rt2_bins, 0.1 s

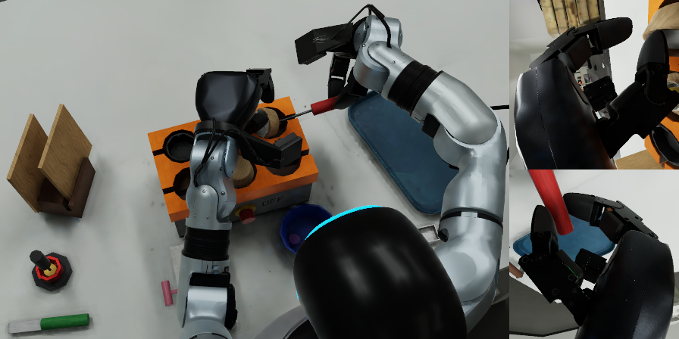R 346 -180 127, -51 33 -79, 80 -17 -58, 16, tips 13 75 130, 13 95 129, -36 41 63. L 370 -62 150, 23 -46 -85, -66 57 -49, 17, tips 5 -76 128, 5 -96 128, -41 -45 60. Camera -69 135 950, 40 -17 -90, -39 -92 0

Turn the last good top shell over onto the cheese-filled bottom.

0 128 128 128 128 128 128 255 128 128 128 128 128 128 128 128 128 129 126 124 128 128 129 214 128 128 128 128 128 128 128 128 128
